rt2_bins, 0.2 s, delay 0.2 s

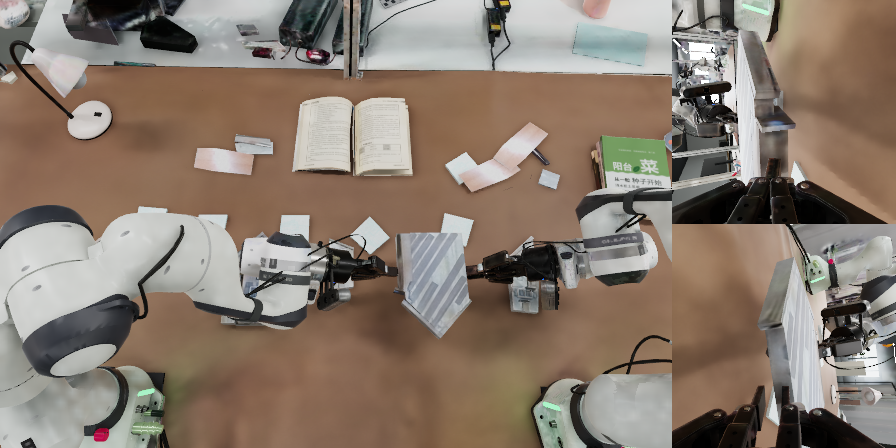R 294 -290 132, -6 93 -37, 12 37 92, 19. L 291 -103 131, 3 -92 -38, -2 38 -92, 0. Camera 1 4 1129, 38 2 -93, 3 -100 -1

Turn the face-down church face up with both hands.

0 128 132 140 157 128 125 200 128 129 140 99 128 129 255
